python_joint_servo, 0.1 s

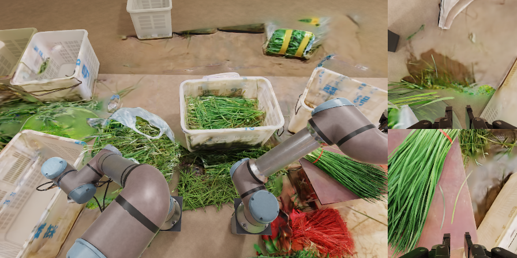R joints 21 -48 58 -99 -90 21, 400 -879 550, 0 0 -100, 100 0 0, 20. L joints 146 -101 139 -130 -89 41, 77 568 477, 2 3 -100, -28 96 3, 19. Camera -174 49 1438, 54 3 -84, 3 -100 -1
right.servo_j([0.366, -0.844, 1.004, -1.725, -1.566, 0.375])
right.gripper.move(0.020)
left.servo_j([2.552, -1.765, 2.419, -2.262, -1.561, 0.712])
left.gripper.move(0.019)

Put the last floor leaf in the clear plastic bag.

left.servo_j([2.645, -1.816, 2.433, -2.179, -1.564, 0.503])
left.gripper.move(0.020)
